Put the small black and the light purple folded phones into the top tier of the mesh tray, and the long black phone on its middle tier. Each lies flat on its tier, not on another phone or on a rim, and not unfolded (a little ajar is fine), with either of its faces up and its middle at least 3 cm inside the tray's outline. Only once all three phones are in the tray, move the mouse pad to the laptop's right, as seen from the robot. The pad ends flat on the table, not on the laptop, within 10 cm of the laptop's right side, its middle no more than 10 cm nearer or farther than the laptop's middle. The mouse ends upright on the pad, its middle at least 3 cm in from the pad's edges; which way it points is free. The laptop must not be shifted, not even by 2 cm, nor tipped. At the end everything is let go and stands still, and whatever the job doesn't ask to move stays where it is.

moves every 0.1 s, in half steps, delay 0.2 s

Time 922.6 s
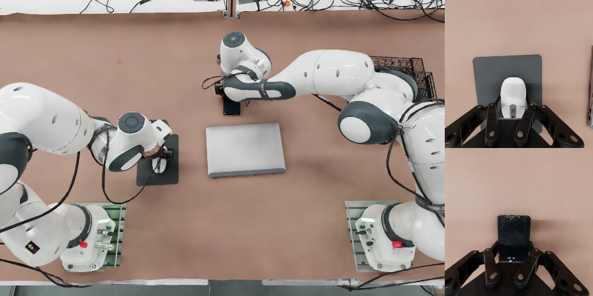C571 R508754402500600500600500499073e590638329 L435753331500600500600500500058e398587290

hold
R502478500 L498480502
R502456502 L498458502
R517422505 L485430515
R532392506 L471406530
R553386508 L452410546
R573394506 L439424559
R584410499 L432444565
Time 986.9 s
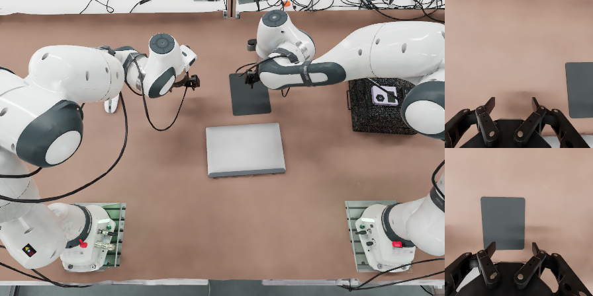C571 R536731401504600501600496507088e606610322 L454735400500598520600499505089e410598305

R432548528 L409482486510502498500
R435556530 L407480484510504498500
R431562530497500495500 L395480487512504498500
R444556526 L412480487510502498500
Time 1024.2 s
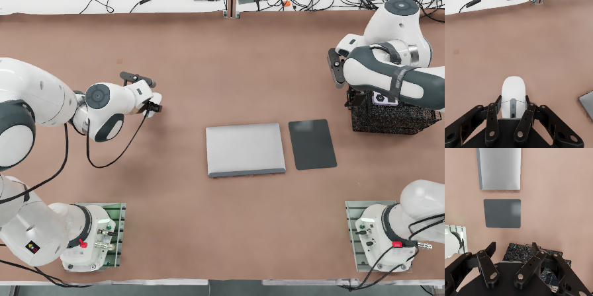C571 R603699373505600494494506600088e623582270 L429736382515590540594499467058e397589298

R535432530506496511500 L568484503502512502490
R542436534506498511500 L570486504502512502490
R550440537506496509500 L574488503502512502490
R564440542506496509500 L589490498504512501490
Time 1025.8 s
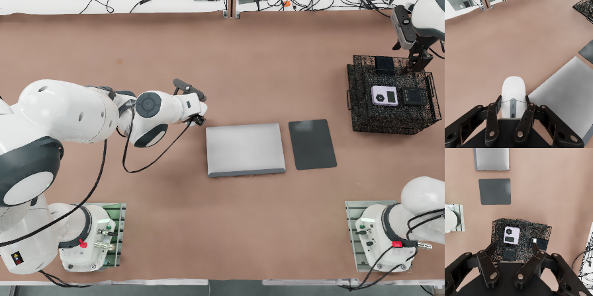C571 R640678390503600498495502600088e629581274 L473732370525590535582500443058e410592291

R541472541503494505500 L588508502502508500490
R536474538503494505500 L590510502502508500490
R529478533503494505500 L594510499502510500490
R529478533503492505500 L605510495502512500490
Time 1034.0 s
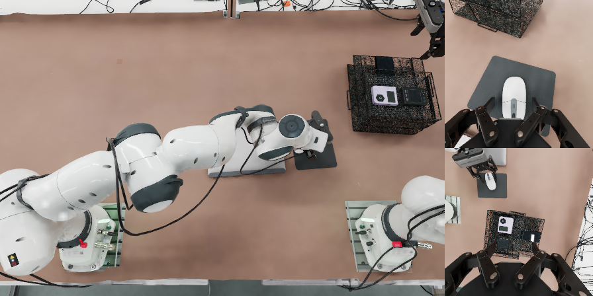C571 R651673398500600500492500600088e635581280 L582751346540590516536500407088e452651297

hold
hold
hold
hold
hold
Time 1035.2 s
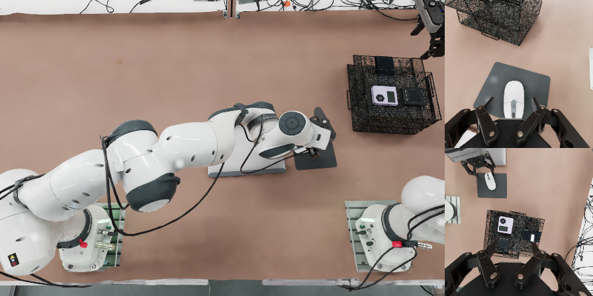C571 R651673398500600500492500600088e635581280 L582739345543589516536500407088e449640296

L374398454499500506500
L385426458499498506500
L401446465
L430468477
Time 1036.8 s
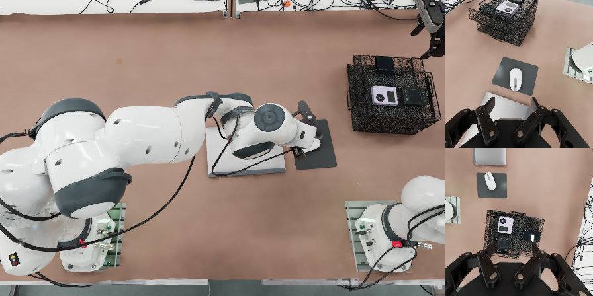C571 R651673398500600500492500600088e635581280 L561718337541590516537500407088e435610291

hold
hold
hold
hold
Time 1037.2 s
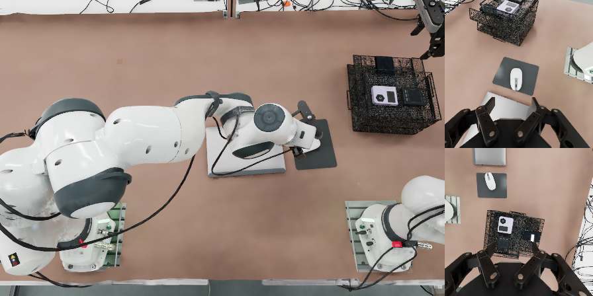C571 R651673398500600500492500600088e635581280 L561718338541590516537500407088e435610291

hold
hold
hold
hold
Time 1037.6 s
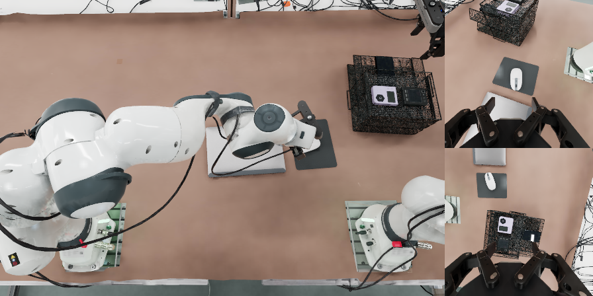C571 R651673398500600500492500600088e635581280 L561718338541590516537501407088e435610291

hold
hold
hold
hold
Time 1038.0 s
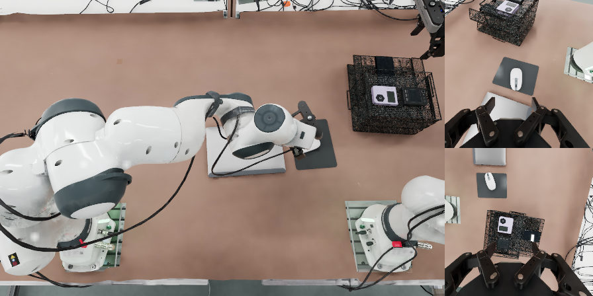C571 R651673398500600500492500600088e635581280 L561718337541590517537501407088e435610290

hold
hold
hold
hold
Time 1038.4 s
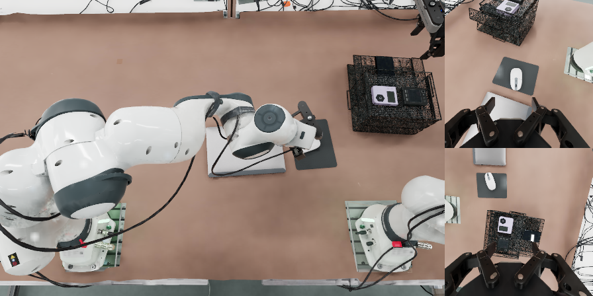C571 R651673398500600500492500600088e635581280 L561718337541590517537501407088e435610290

done
